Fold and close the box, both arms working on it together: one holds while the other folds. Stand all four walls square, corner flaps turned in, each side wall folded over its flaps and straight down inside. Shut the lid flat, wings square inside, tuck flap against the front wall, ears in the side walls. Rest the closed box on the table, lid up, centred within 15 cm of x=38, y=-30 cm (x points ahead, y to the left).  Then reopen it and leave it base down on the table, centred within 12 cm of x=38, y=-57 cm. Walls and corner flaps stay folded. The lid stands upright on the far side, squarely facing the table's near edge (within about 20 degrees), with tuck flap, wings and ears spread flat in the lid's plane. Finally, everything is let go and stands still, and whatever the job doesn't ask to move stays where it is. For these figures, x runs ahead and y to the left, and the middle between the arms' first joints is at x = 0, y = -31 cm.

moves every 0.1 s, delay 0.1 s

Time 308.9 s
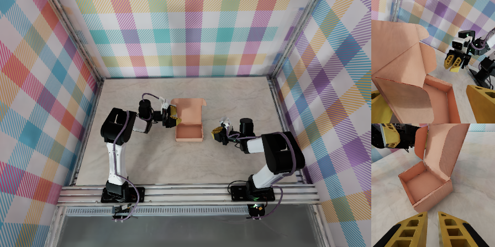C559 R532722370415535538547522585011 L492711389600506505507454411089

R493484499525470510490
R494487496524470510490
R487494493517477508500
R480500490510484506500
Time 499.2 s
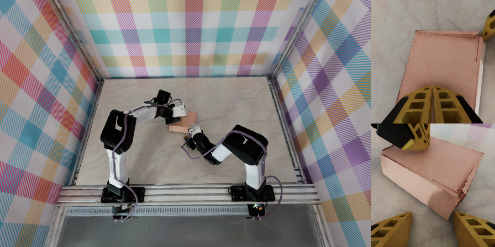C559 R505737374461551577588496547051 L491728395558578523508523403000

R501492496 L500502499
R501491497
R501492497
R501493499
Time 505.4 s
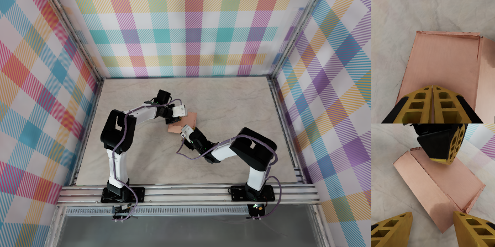C559 R501730372461554574566460564051 L492728395558578523508523403000

R497497500508487475500 L500502498
R497498500508487475500 L500502498
R498500499507487474500 L500502498
R499501499507487474500 L500502498
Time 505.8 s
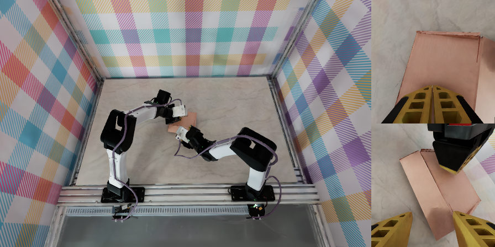C559 R498728373463555574548443567051 L492728395558578523508523403000

R499502499507487474500 L500502498
R499504499507487473500 L500502498
R499505499507487473500 L500502498
R499507499506487473500 L500502498
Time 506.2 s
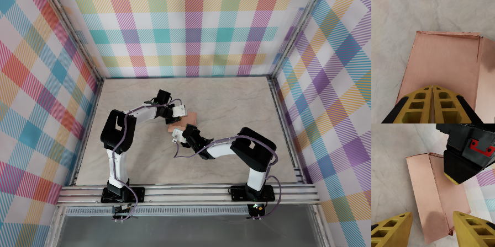C559 R496726373465556575530431566051 L492728395558578523508523403000

R502512500504490478500 L500502498
R505518501501494484500 L500502498
R507520500499497488500 L500502498
R507520502498498491500 L500502498
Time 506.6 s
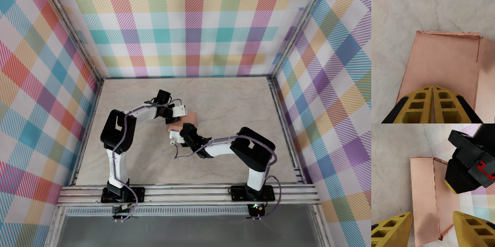C559 R495727374467557575512424564051 L492728395558578523508523403000

R507518504498499494500 L500502498
R506516504498499495500 L500502498
R504513503498499496500 L500502498
R503510503499499497500 L500502498
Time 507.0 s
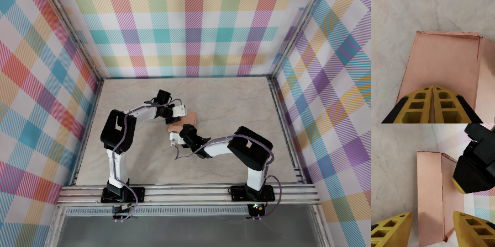C559 R496729374468559575509424564051 L492728395558578523508523403000

R502509502 L500502498
R502509501 L500502498
R502509502 L500502498
R502507501 L500502498
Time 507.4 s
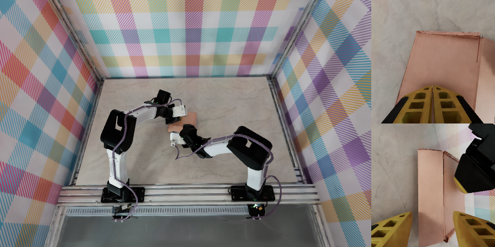C559 R496730374469559574508424564051 L492728395558578523508523403000

R500504501 L500502498
L500502498
R498500499 L500502498
R498500499 L500502498
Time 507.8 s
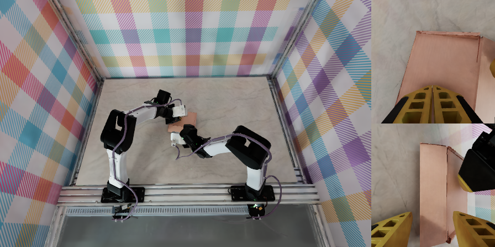C559 R497731375470560574507424564051 L492728395558578523508523403000

L500502498
L500502498
L500502498
L500502498
L500502498
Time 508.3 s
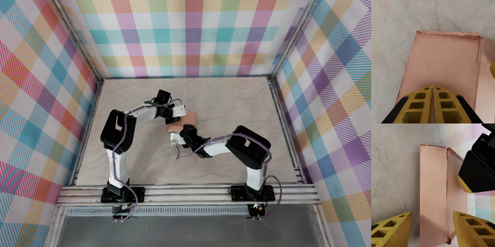C559 R497731375469560574507424564051 L492728395558578523508523403000

R501501504 L500502498
R502501509 L500502498
R502501512 L500502498
R502500513 L500502498
R500495508 L500502498
R498491503 L500502498
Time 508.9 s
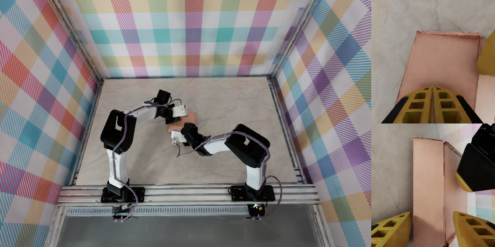C559 R498731378470560574507424565051 L492728395558578523508523403000

R497488499 L500502498
R498486497 L500502498
R499484497500500500490 L500502498
R501481498500500500490 L500502498
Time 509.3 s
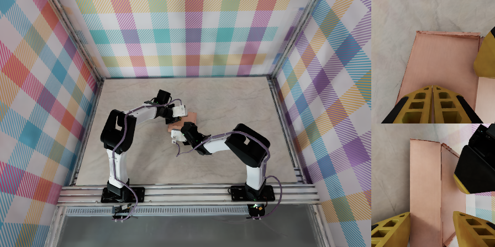C559 R497731378469560573507424565049 L492728395558578523508523403000

R501477501501501501487 L500502498
R501472504502501501492 L500502498
R500472505502501502488 L500502498
R498472507503501503492 L500502497
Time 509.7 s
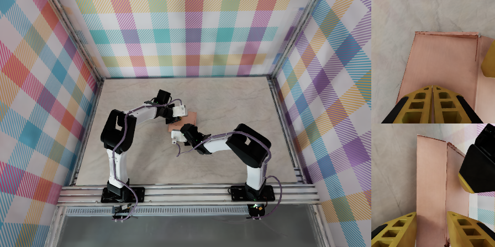C559 R498731377470563571504426567033 L492728396558577524508524403000

R498473506504501503500 L499501498
R501478504503501502500 L499501498
R503483502 L499501498
R503483501 L500501498
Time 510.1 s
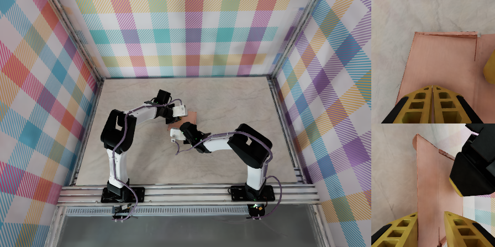C559 R496729379469562572506425566027 L492728396559577524508524403000

R503484501 L499501498
R502486501 L499501499
R503492501 L498501499
R503499501
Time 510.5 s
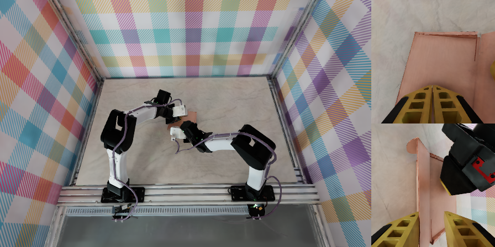C559 R496724379468560573507424565027 L492728396559577524508524403000

R503502500
L499501498
L499501498
hold
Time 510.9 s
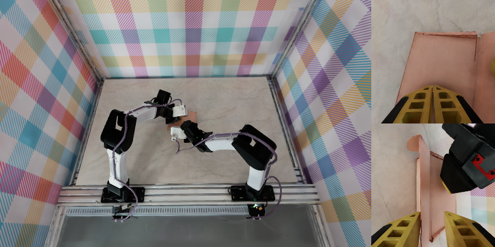C559 R497724379469561573507425565027 L492728396559577524508524403000

hold
hold
hold
hold
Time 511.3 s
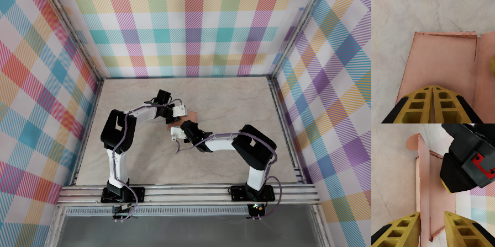C559 R497724379469560573507424565027 L492728396559577524508524403000

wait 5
R499501500 L499498499
L499496499
R499502500500500500490 L499493499
R499503500500500500490 L498490499
R499502500500500500495 L498490499
R499503500500500500494 L498487500
